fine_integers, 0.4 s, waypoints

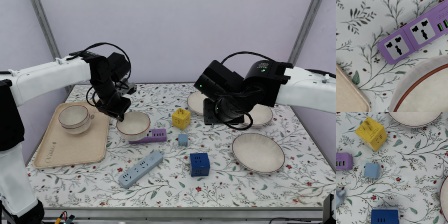R 255 -109 230, 60 10 -79, 7 -99 -8, 44. L 331 198 153, 17 -11 -98, -44 -90 2, 4. Camera -199 12 654, 75 3 -66, 1 -100 -2
25471,-10919,23015,-28870,-583,-9655,4442,33120,19771,15341,29798,-6888,2994,409

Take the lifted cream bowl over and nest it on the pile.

25631,-12549,23503,-28805,-872,-9622,4354,35384,26594,16290,30058,-4732,3473,0
